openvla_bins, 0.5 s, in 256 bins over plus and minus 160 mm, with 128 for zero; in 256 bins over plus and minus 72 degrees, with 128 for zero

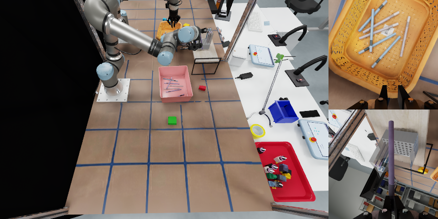R 244 -537 977, 43 -47 77, -88 -1 48, 7. L 83 -782 1326, 3 33 94, 95 -31 9, 17. Camera 979, -1 -49 -87

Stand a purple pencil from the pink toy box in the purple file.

180 55 152 151 115 144 1 106 141 184 133 125 131 50
